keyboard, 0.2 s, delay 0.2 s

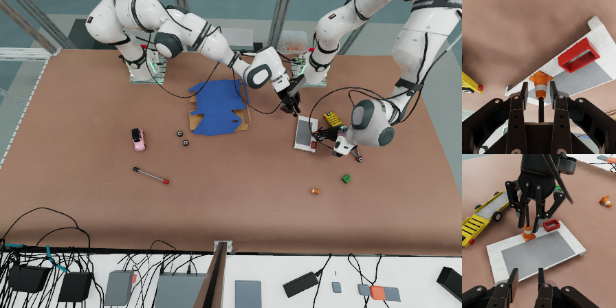R 348 819 503, 59 63 -50, -64 0 -77, 28. L 474 880 414, -22 87 44, -89 0 -46, 35. Camera 932, 1 95 32, 100 -1 0

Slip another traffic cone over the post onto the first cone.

R> x1 L> d8 r31 s18 z4
